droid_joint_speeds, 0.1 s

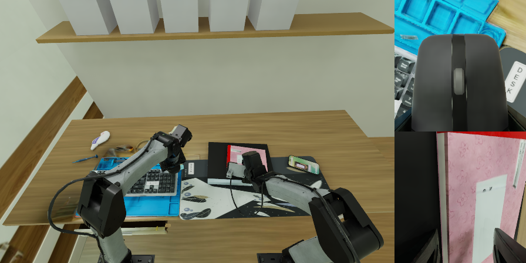R joints 21 90 42 -1 15 -69, 374 -204 58, 69 -2 -73, 72 -10 68, 45. L joints -30 107 90 -62 -17 -54, 366 142 125, 32 15 -94, 43 -90 0, 60. Camera -51 12 806, 66 1 -75, -1 -100 -2

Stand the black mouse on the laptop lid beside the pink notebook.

[0.06, -0.19, -0.06, -0.15, 0.02, 0.05, 0.53, -0.17, 0.26, 0.37, -0.04, 0.03, 0.10, 0.50]
